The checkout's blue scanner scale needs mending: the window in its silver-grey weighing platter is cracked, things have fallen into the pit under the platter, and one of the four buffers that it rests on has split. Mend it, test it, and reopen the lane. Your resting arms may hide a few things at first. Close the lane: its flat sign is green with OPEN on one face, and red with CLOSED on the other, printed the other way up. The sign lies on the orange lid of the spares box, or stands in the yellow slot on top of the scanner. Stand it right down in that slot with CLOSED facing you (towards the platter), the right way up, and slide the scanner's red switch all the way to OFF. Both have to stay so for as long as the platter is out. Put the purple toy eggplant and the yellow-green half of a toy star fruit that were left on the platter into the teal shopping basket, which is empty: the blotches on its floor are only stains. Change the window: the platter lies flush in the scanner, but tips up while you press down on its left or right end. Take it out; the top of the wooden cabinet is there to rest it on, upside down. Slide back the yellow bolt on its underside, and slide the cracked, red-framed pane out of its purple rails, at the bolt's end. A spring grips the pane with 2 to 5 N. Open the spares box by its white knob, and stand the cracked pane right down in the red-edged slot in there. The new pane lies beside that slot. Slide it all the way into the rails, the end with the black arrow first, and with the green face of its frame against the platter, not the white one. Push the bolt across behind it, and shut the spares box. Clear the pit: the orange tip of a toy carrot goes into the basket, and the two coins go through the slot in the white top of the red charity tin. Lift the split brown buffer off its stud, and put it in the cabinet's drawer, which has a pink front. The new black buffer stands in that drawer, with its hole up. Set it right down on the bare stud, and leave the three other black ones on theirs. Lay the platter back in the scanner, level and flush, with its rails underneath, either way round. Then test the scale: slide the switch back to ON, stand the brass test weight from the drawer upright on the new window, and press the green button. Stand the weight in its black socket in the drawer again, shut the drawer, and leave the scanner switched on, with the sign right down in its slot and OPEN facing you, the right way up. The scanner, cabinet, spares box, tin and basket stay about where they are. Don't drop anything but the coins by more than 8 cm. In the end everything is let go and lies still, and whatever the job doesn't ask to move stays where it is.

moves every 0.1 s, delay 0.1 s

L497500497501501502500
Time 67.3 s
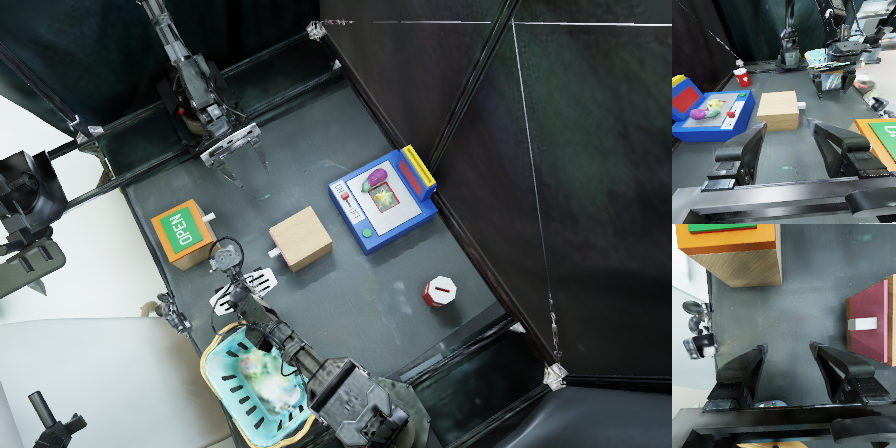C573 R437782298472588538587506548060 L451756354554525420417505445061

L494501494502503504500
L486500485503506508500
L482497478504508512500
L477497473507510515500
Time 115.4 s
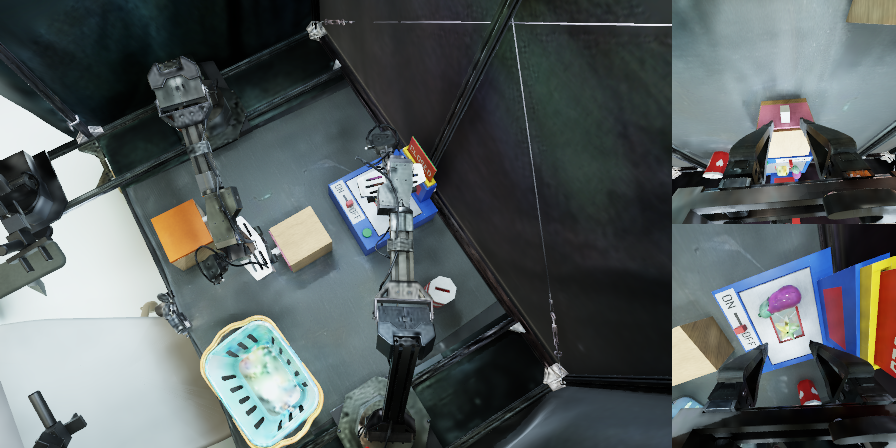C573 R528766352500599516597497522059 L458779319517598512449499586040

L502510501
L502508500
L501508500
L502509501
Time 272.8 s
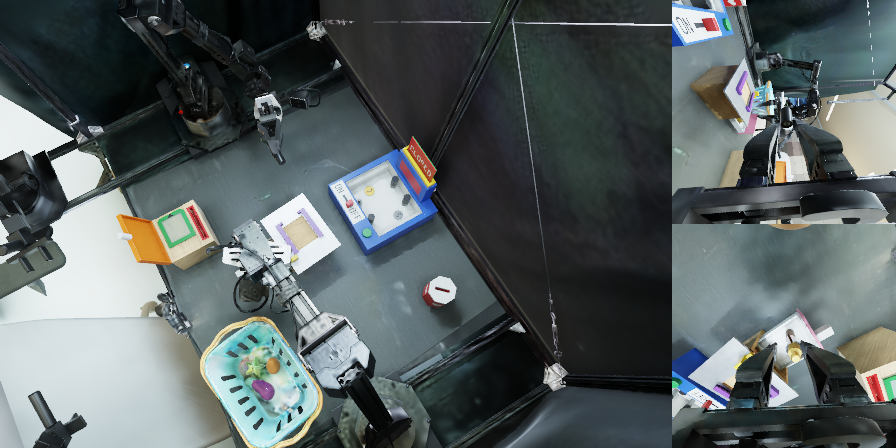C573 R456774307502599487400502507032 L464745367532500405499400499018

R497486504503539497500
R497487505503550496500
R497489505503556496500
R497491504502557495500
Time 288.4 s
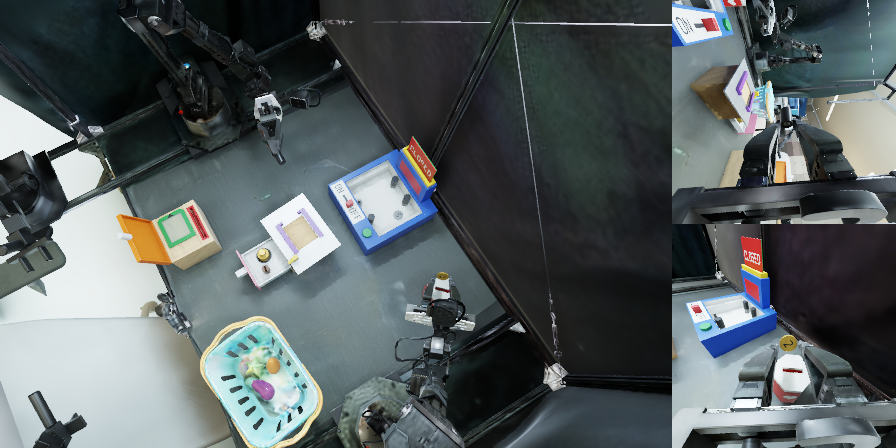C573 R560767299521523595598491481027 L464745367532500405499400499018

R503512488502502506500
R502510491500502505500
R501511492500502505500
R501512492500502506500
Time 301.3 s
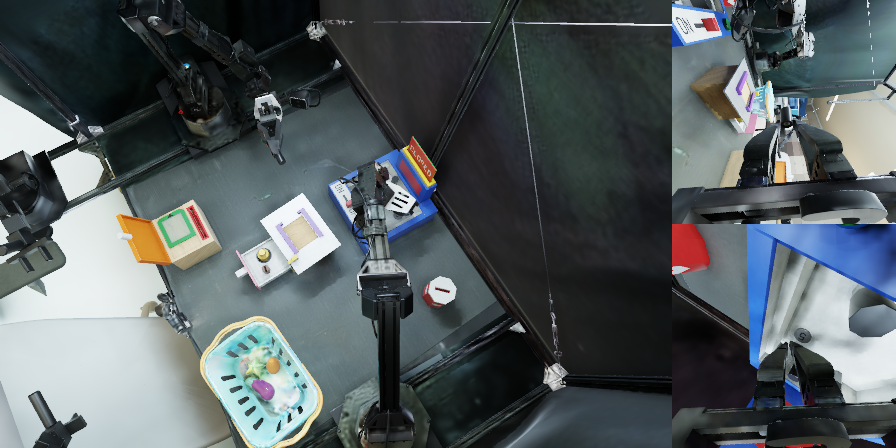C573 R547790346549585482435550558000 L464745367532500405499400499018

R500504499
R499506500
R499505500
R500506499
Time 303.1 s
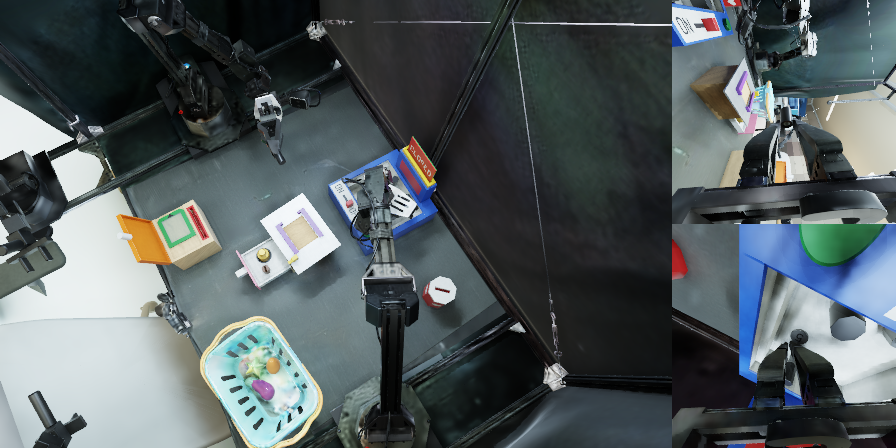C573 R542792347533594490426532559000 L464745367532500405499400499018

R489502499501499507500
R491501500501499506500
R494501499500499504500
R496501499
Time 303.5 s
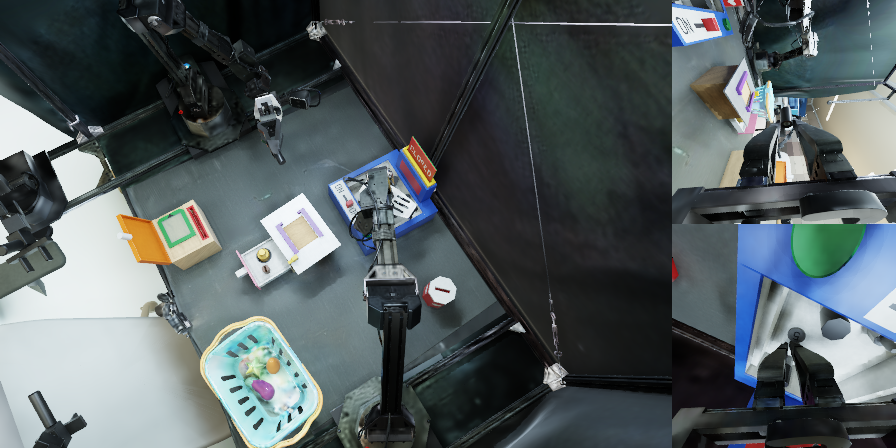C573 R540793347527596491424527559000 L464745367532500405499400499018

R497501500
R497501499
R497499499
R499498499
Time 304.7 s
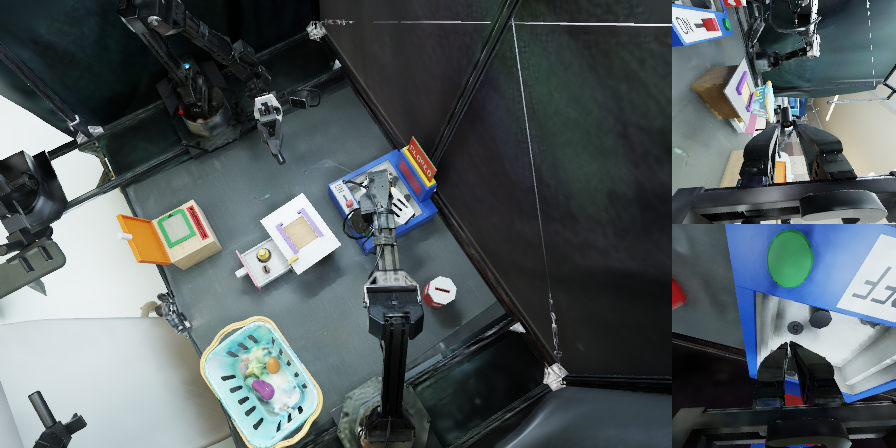C573 R538788345527596499439518578000 L464745367532500405499400499018

R486489501512514498537
R486489501512515498537
R487490500512515498526
R487490500512514498508
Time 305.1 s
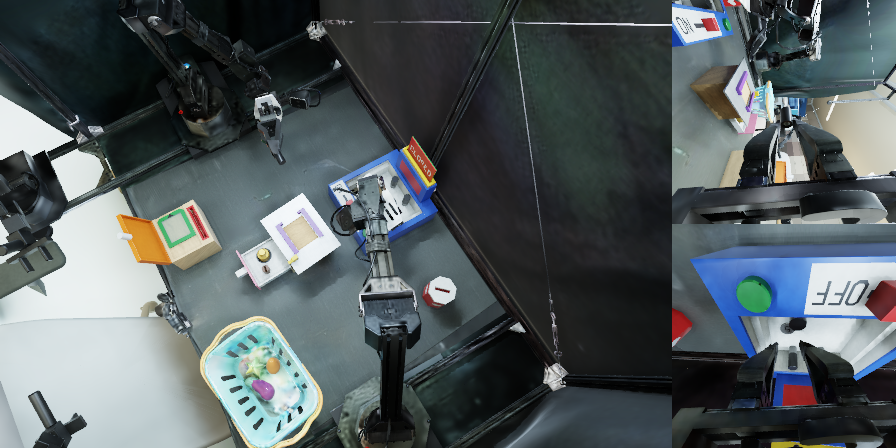C573 R533785345530595507456507590035 L464745367532500405499400499018

R490492501509510498500
R492493501507507498500
R496496501504503499500
R497497501
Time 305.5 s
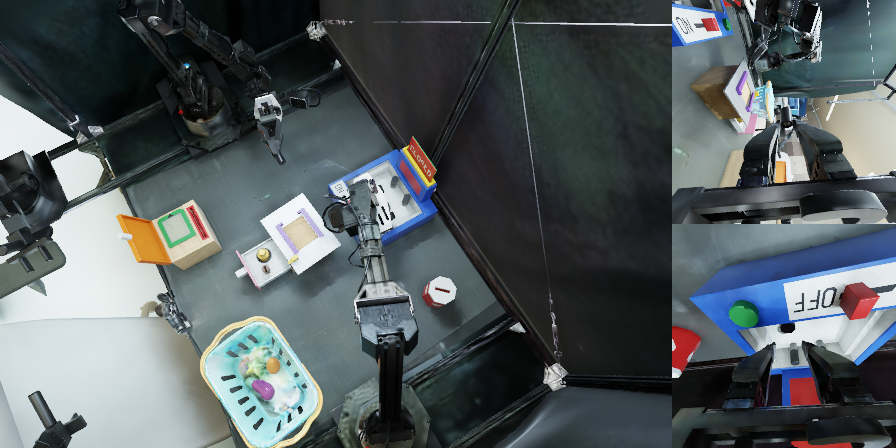C573 R531783345532594512466500594037 L464745367532500405499400499018

R498497502
R498498501
R498497501
R498497501
R498499501
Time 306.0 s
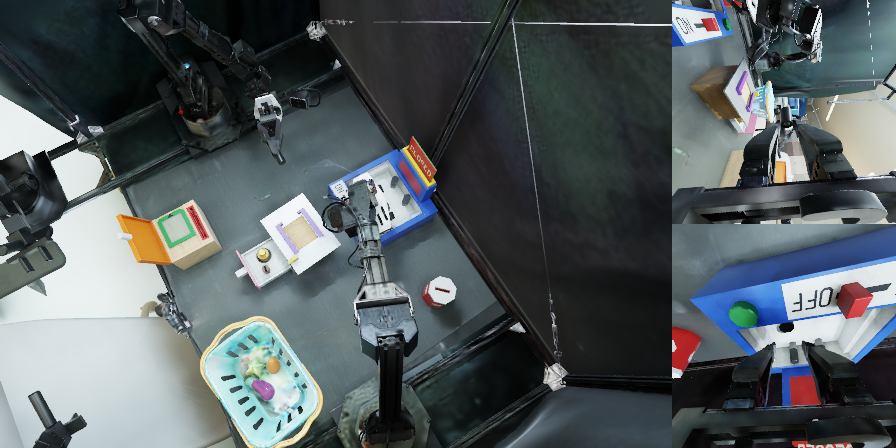C573 R531782345532594513466499594037 L464745367532500405499400499018

hold
hold
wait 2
R501501500499502500500
R501500500500505501500
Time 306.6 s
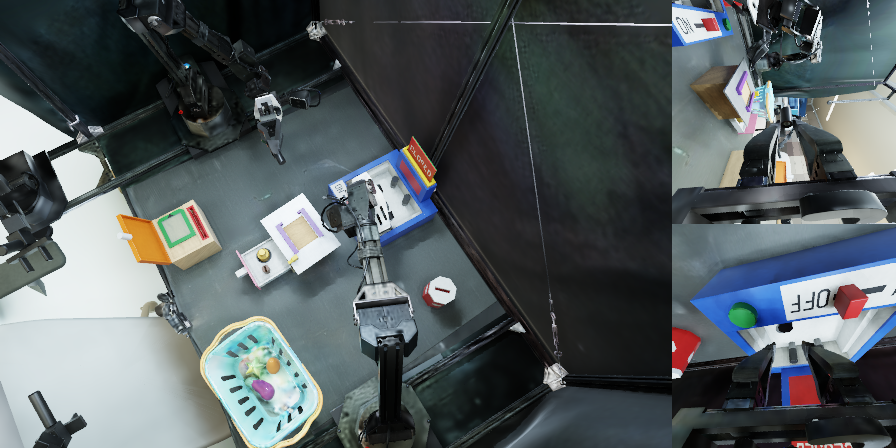C573 R530782345532594513466499594037 L464745367532500405499400499018

R502500500500511504500
R502501501500516506500
R503502502500519507500
R507504501499520507500
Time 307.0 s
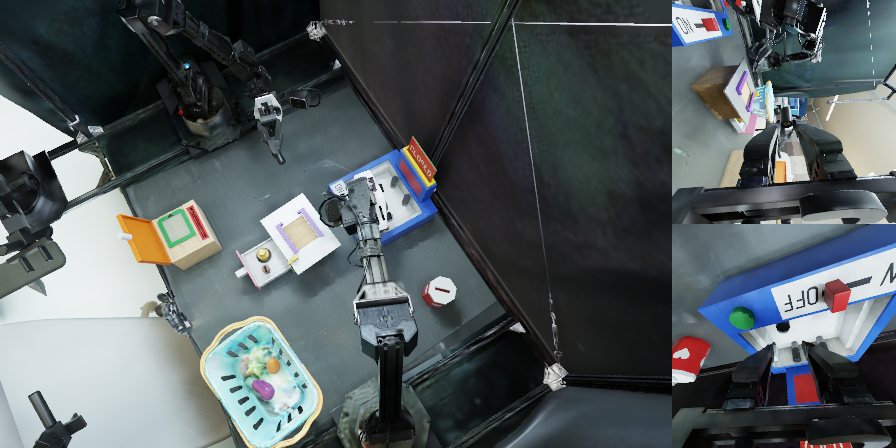C573 R529781344530595510478497598037 L464745367532500405499400499018

R507504501499521507500
R507505501499521507500
R506505501499521507500
R505505501499521507500
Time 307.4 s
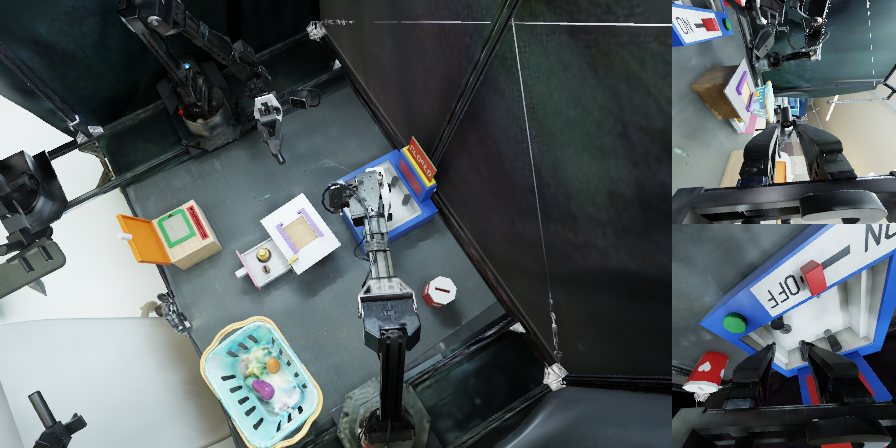C573 R530781344523597503506496600037 L464745367532500405499400499018

R506504501499521507500
R506504502500521507500
R506504501500520507500
R506504502499520507500
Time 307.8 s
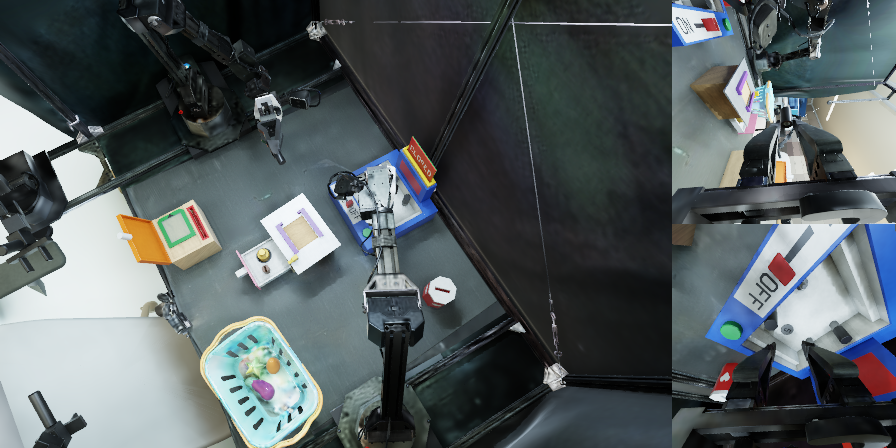C573 R531781344515599498531497595037 L464745367532500405499400499018

R505504502499515506500
R505504502499511505500
R503504502500506503500
R503504502500503502500
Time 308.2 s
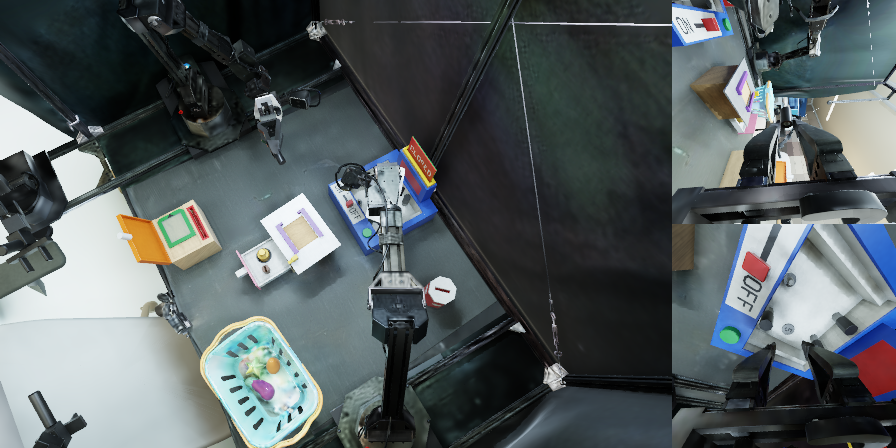C573 R531781344510599496544499590037 L464745367532500405499400499018

R502504502
R504504502
R503504502
R503503502
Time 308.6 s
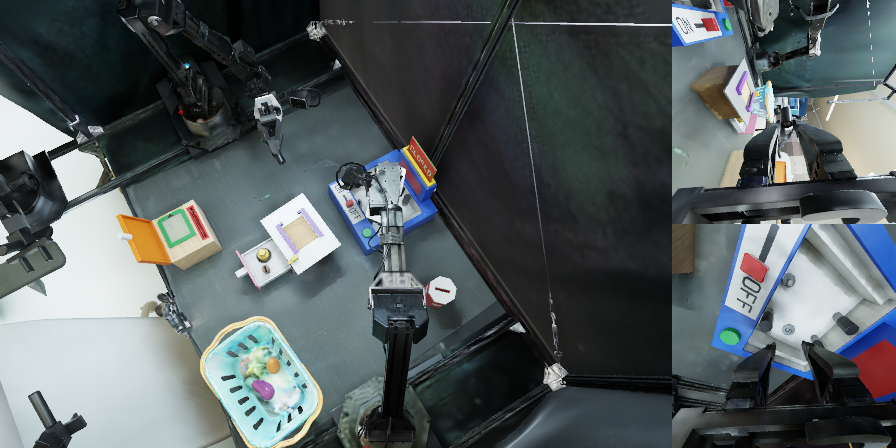C573 R531782344509600496545500589037 L464745367532500405499400499018

R503502501
hold
hold
hold
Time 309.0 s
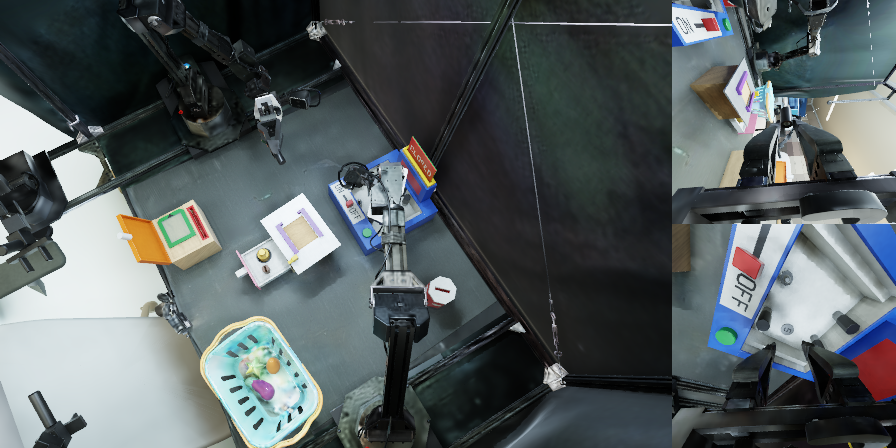C573 R532782344508600496545500589037 L464745367532500405499400499018

hold
R500501500
R500504500
R500510500
R501515500
R501517498
R502518496
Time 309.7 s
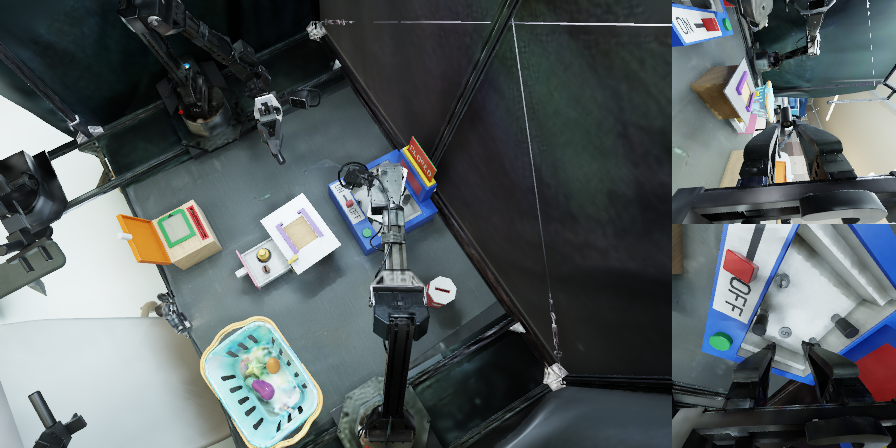C573 R532785346508600497545499589037 L464745367532500405499400499018

R502513495
R503512495
R502512495
R501512495
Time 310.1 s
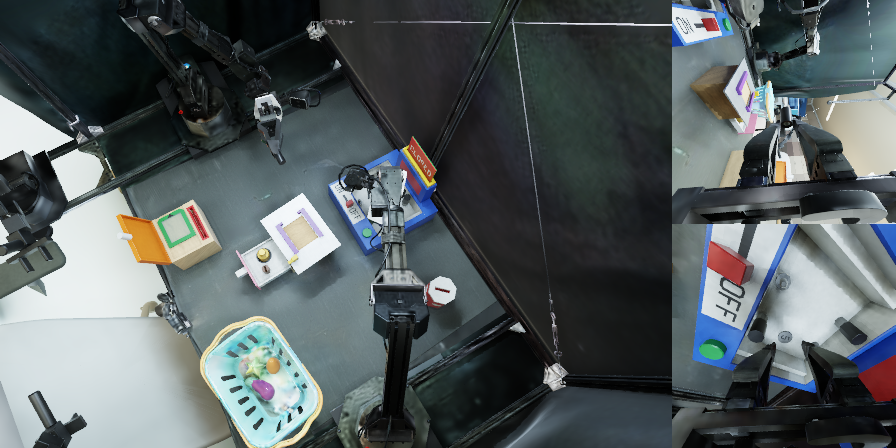C573 R532789346508600497545499589037 L464745367532500405499400499018

R501510495
R501509495
R501506496
R502505495
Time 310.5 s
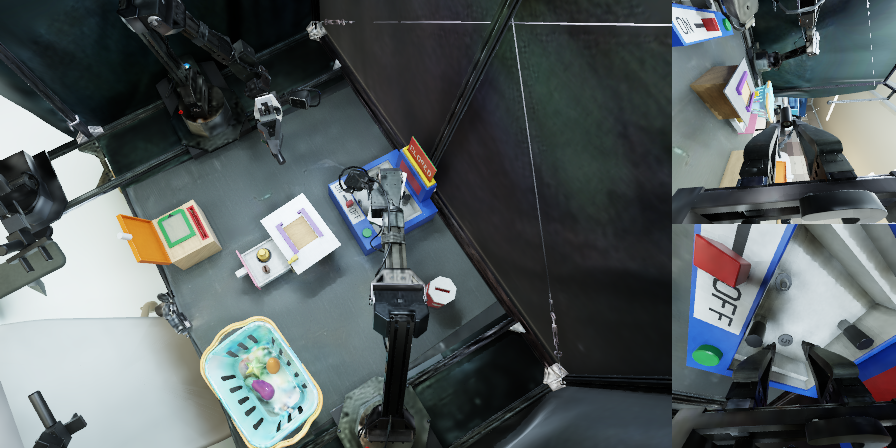C573 R532790346508600497545499589037 L464745367532500405499400499018

R501504495
R501504496
R501503496
R501503496
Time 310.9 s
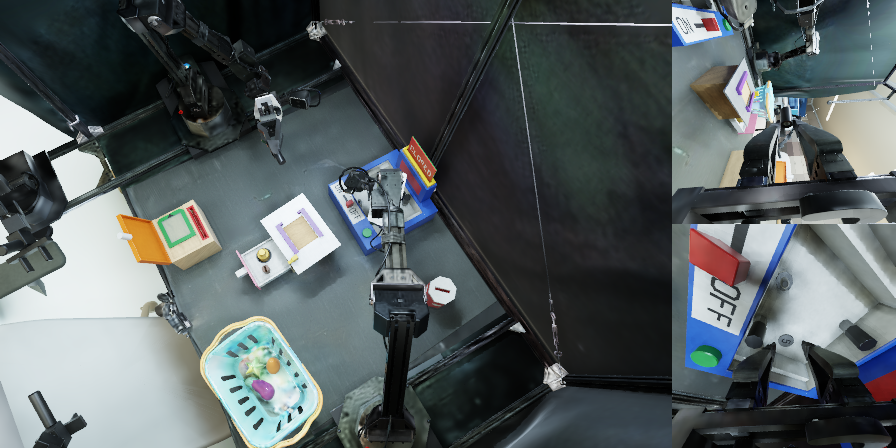C573 R533791345508600497545499589037 L464745367532500405499400499018

R500503498
R500503498
R500503500
R500505500
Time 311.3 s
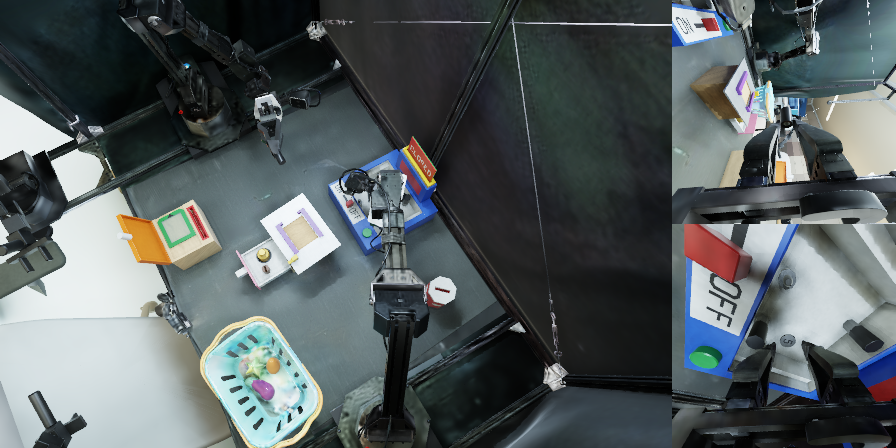C573 R533792344508600496545500589037 L464745367532500405499400499018

R500505500
R500504500
R500502500
R500502499
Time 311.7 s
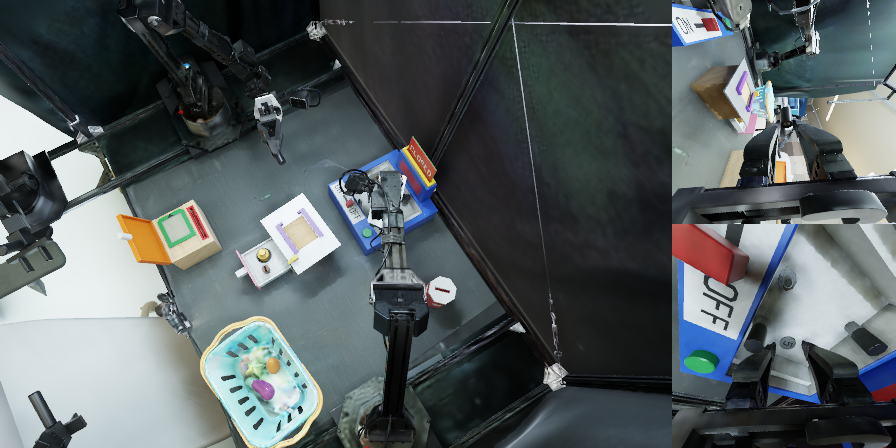C573 R533793344508600496545500589037 L464745367532500405499400499018

hold
hold
R500500500500500500495
R500500500500500500495
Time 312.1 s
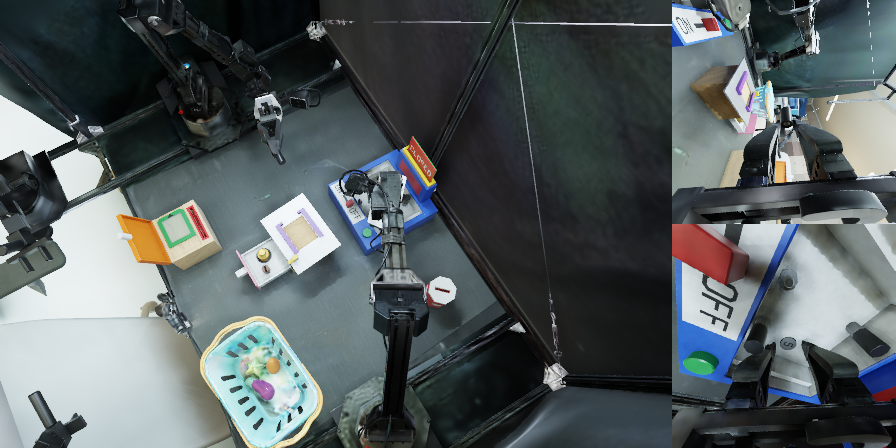C573 R533793344508600496545500589036 L464745367532500405499400499018

R500500500500501500490
R501500500500501500490
R500500500500500500490
R500500500500500500490
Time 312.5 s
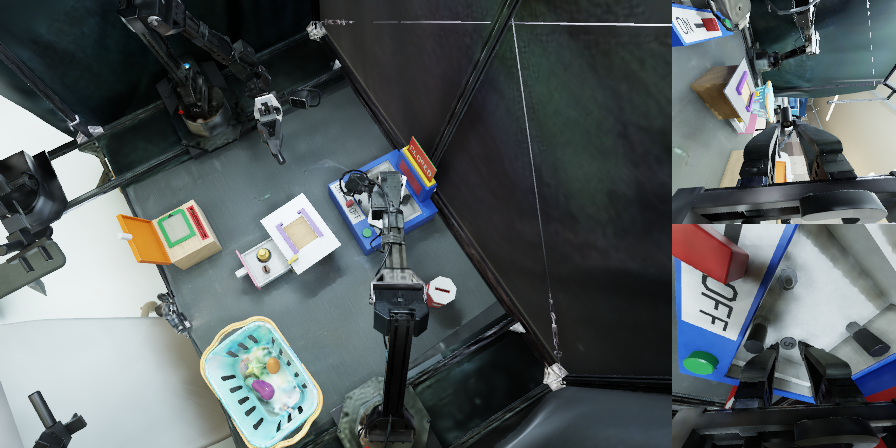C573 R533793344508600496545500589026 L464745367532500405499400499018

R500500500500500500495
R500500500500500500495
R500500500500500500495
R500500500500500500505
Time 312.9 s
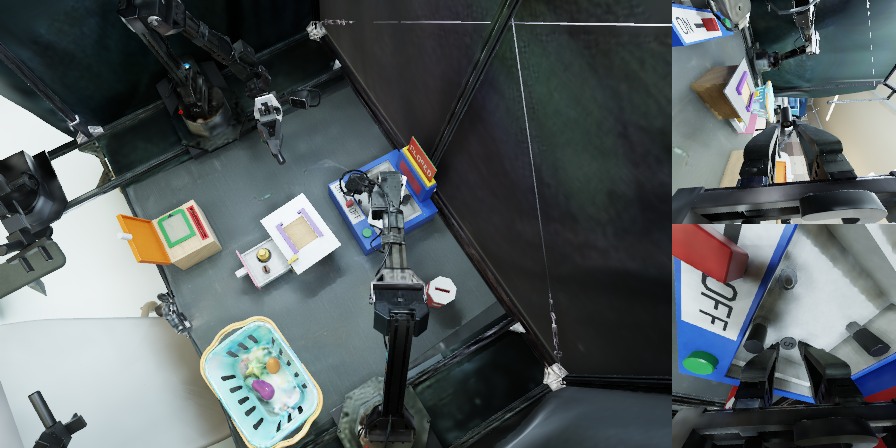C573 R533793344508600496545500589025 L464745367532500405499400499018

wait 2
R500496500
R500492500
R500481500
R501471501
R501460504504501500500
R502454505507503501500
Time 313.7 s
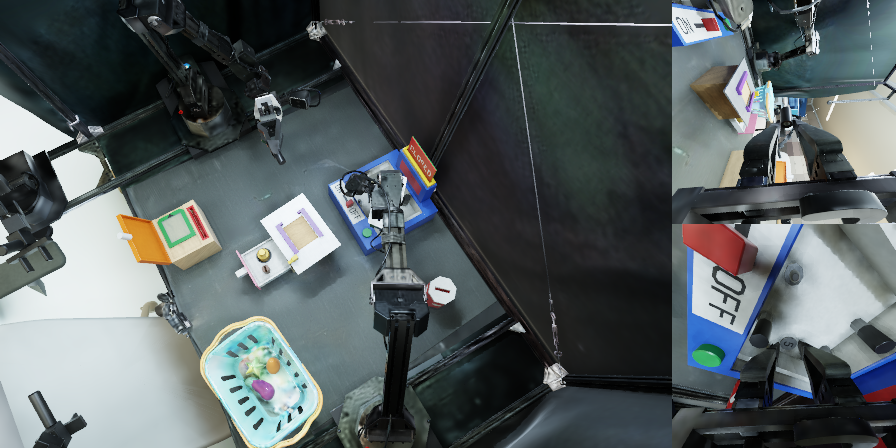C573 R533790342508599493546503589025 L464745367532500405499400499018

R502453503513506504500
R503456500516510506500
R506463493518512507500
R508467488519513508500
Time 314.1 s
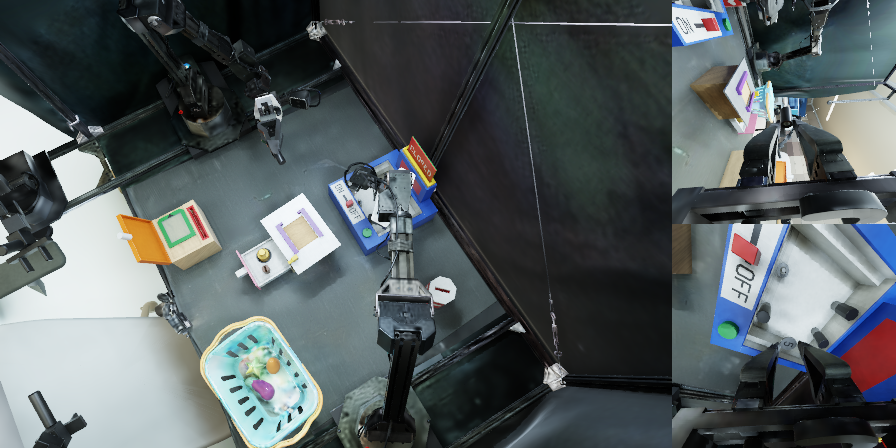C573 R534778342503600506555493584025 L464745367532500405499400499018

R510472484520514508500
R510475482520514508500
R511480480519514508500
R511482479519514508500
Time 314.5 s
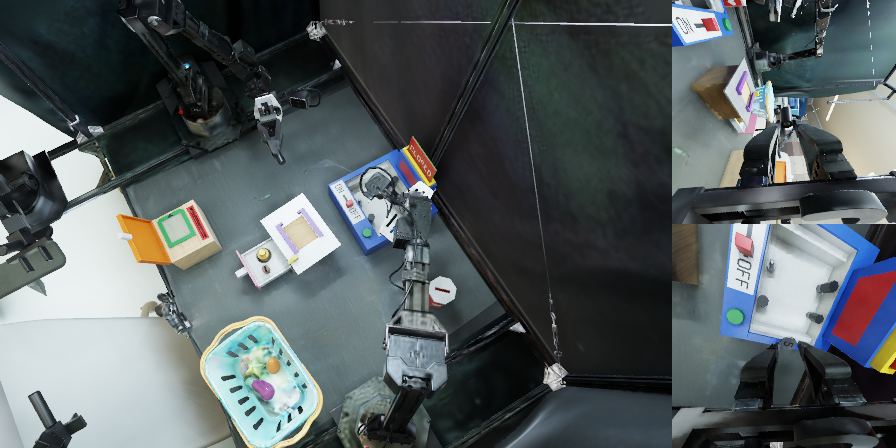C573 R538772336497597525567483573025 L464745367532500405499400499018

R512485478519514508500
R513487478519514508500
R513489478519514508500
R513490478519514509500
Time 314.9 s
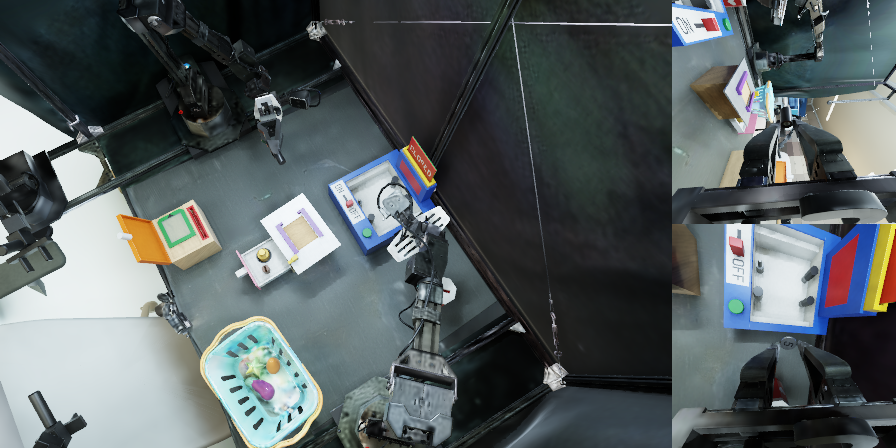C573 R543768327494587549581475554025 L464745367532500405499400499018

R513493478518514509500
R513494478517514508500
R512496479516514508500
R511497481515513508500
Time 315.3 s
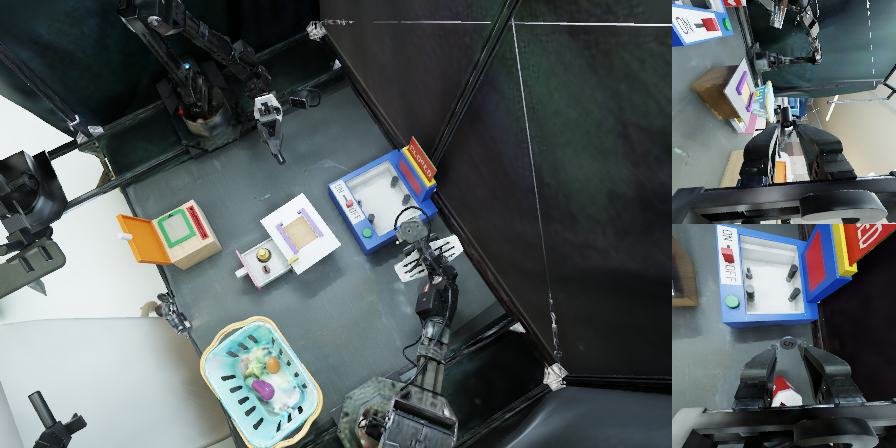C573 R547766319496575566589473537025 L464745367532500405499400499018

R510498482513513509500
R510498484513512509500
R509499484512512509500
R510500484512512509500
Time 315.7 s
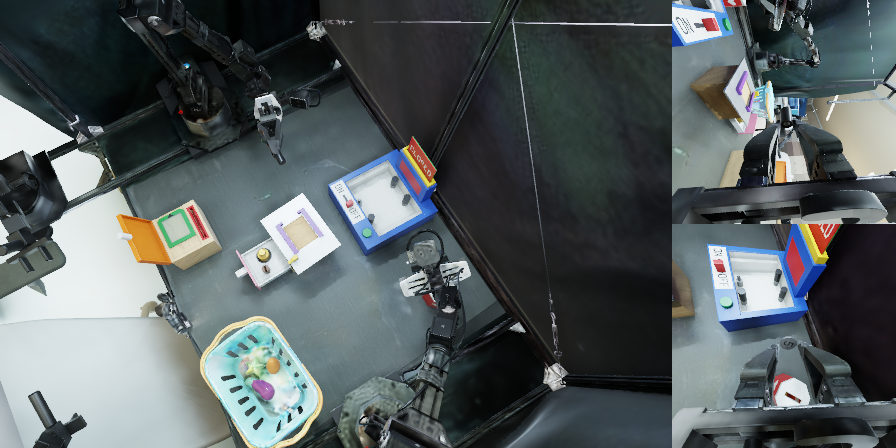C573 R551765313500563578594474521025 L464745367532500405499400499018

R510501483513512509500
R511501481515513510500
R513502479516514511500
R514503478517515511500
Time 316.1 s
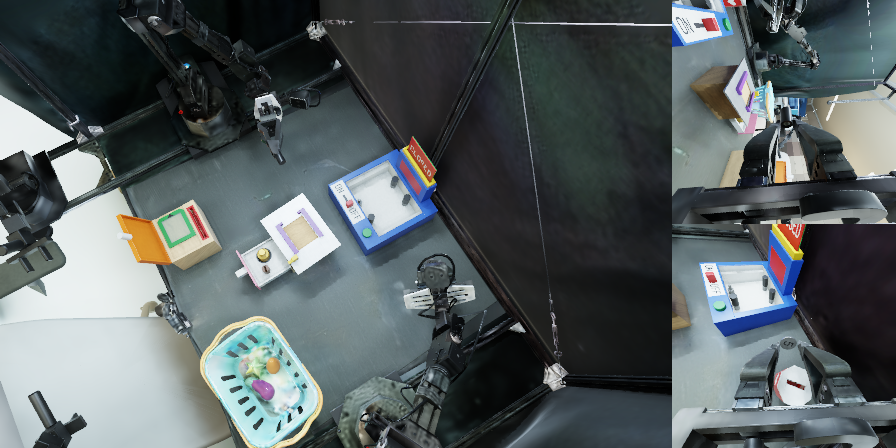C573 R555766306506550586598480505025 L464745367532500405499400499018

R514505478517514510500
R512507480515513509500
R509508484512510508500
R506509488510508507500
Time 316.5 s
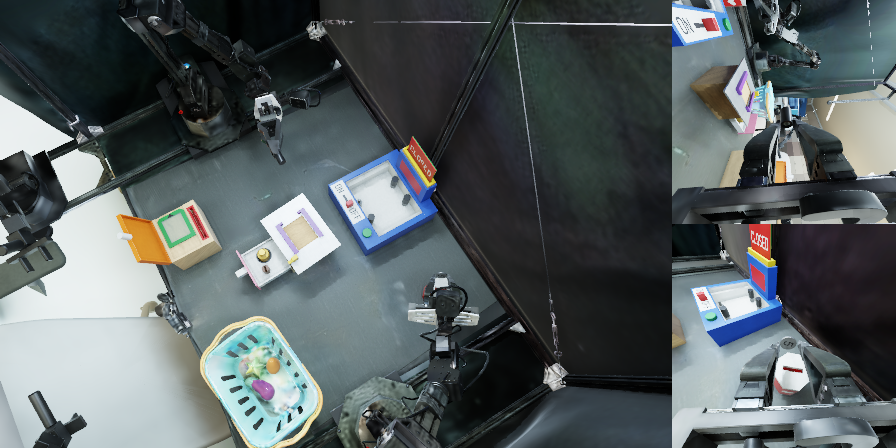C573 R559766299516534593599489487025 L464745367532500405499400499018

R504510490508507506500
R503510492507506505500
R502509493506505504500
R502509493505504504500
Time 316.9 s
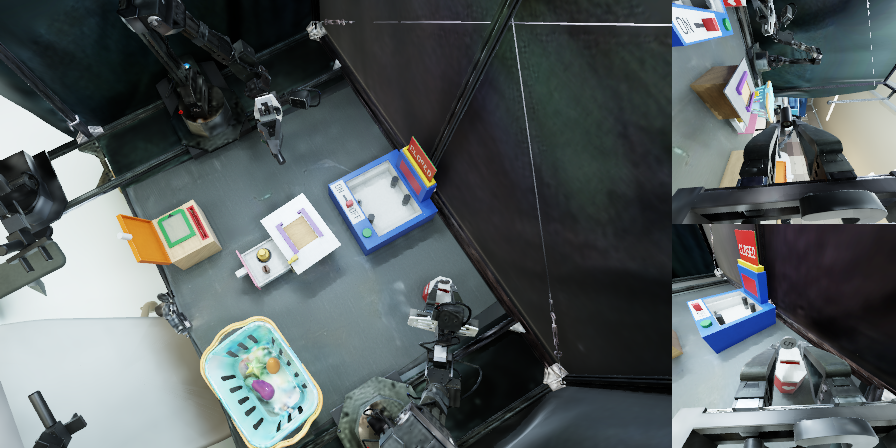C573 R561768297521526594598495480025 L464745367532500405499400499018

R501507495503502503500
R501508495503502503500
R500509495503503503500
R499509496503503503500
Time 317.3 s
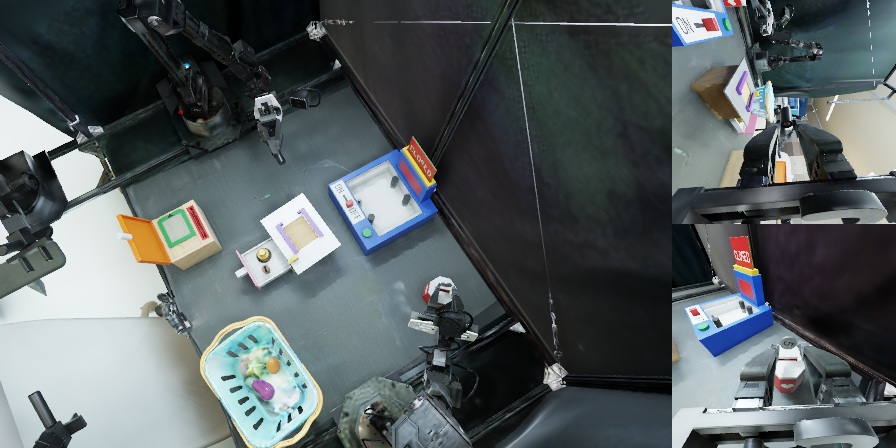C573 R562769295523522595597498477025 L464745367532500405499400499018

R498507497501502502500
R497505499
R496505499
R495505499
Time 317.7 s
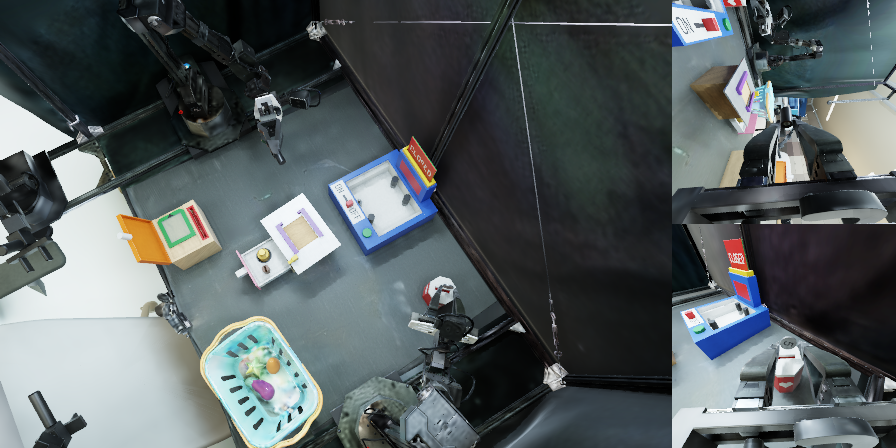C573 R563770295526520594596500473025 L464745367532500405499400499018

R495504500
R496503500
R497502500
R498502500
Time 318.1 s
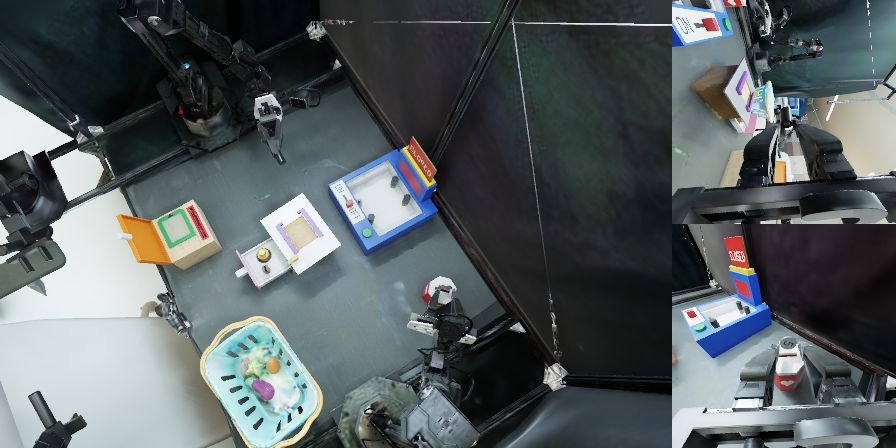C573 R562771295525521594597500474025 L464745367532500405499400499018

hold
hold
hold
hold
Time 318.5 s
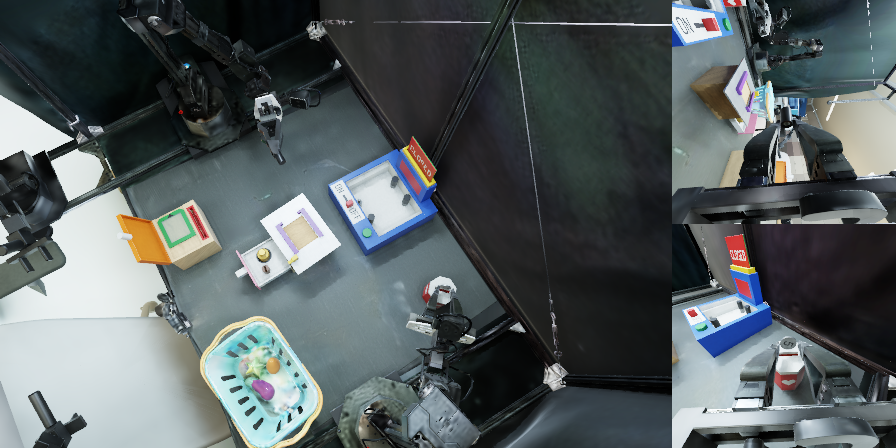C573 R562771295525521594597500474025 L464745367532500405499400499018

R500501500
R500502499
R500504499
R500506499
R501507499
R500507499
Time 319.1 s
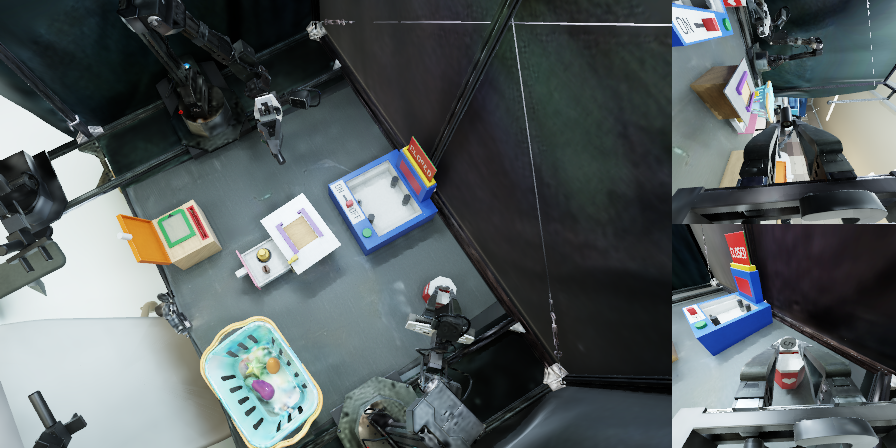C573 R561773295525521595597500475025 L464745367532500405499400499018

R501505499
R501504499
R501502500
hold
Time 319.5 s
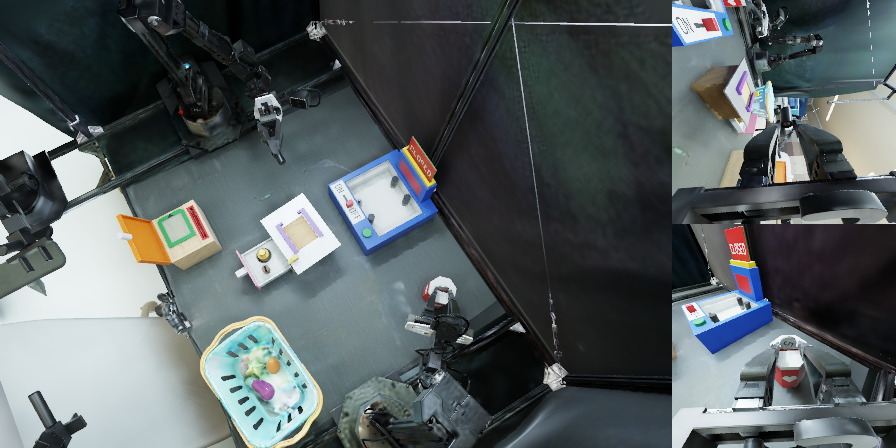C573 R561775294524521595597501475025 L464745367532500405499400499018

hold
hold
R501500500501500500514
R501500500501500500513
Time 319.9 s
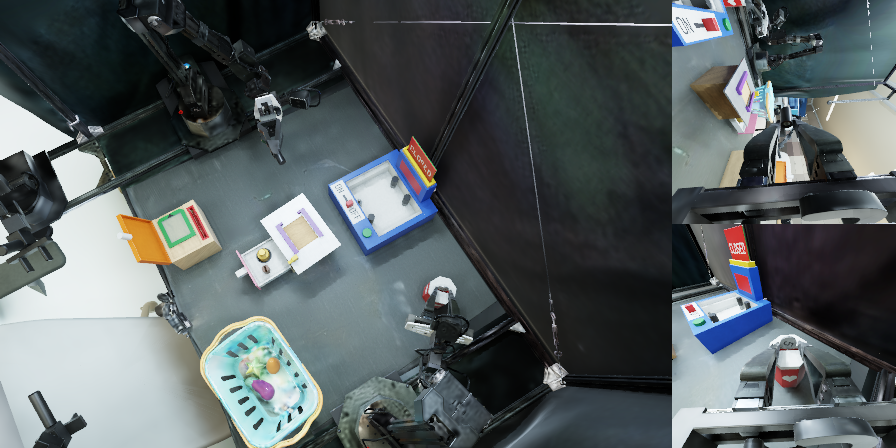C573 R561775294525521595597501475027 L464745367532500405499400499018

R501500500500501500509
hold
hold
hold
